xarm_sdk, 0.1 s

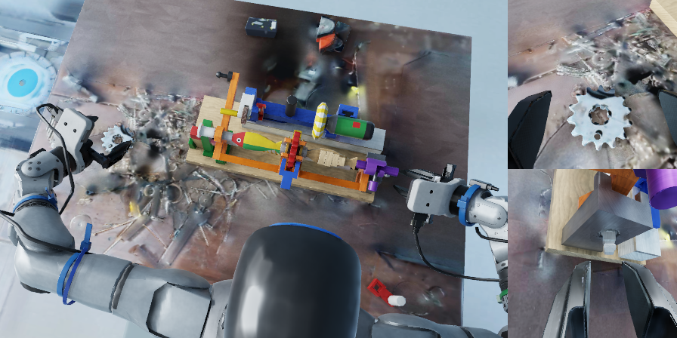R 278 -167 76, 36 70 -61, 87 -2 49, 23. L 279 363 56, 77 -36 -52, -42 -91 1, 78. Camera -1 41 859, 31 6 -95, 19 -98 0
right.set_servo_cartesian([278.4, -166.7, 76.1, 141.1, -38.3, 115.2])
right.set_gripper_position(242)
left.set_servo_cartesian([278.9, 362.7, 55.8, 179.0, -58.5, -23.9])
left.set_gripper_position(813)

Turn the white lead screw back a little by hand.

right.set_servo_cartesian([280.3, -168.4, 79.1, 140.7, -38.2, 115.1])
right.set_gripper_position(239)
left.set_servo_cartesian([262.4, 370.9, 49.0, 177.9, -54.9, -18.3])
left.set_gripper_position(820)
